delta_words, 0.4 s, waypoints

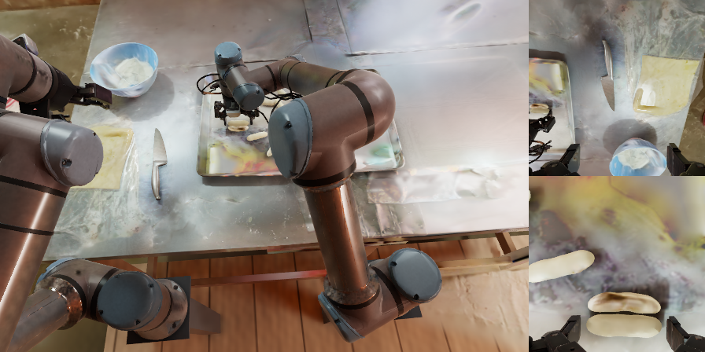R -106 912 700, 1 100 0, -100 1 -1, 87. L -390 522 450, -6 89 45, -100 -3 -7, 87. Camera 927, -1 88 47, 100 1 0

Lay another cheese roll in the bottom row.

R right 7 up 42 near 5 ccw 1 open 1
